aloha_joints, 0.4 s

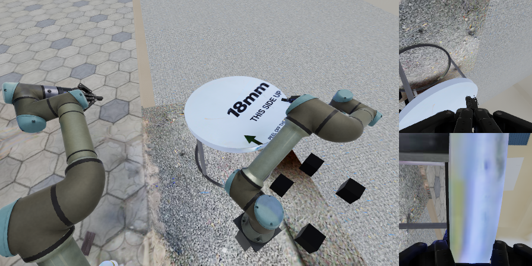R joints 5 -41 61 -30 -29 -82, 416 -791 504, 83 56 -7, 5 6 100, 47. L joints 87 -51 50 -104 -146 110, 791 120 698, 11 -84 -54, 83 -22 51, 1. Camera -69 118 1321, 53 -34 -77, -54 -84 0
[1.517, -0.885, 0.864, -1.818, -2.547, 1.918, 0.01, 0.087, -0.720, 1.069, -0.520, -0.509, -1.437, 0.54]

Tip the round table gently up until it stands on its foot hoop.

[1.517, -0.885, 0.864, -1.818, -2.547, 1.918, 0.00, 0.087, -0.712, 1.059, -0.513, -0.511, -1.438, 0.37]
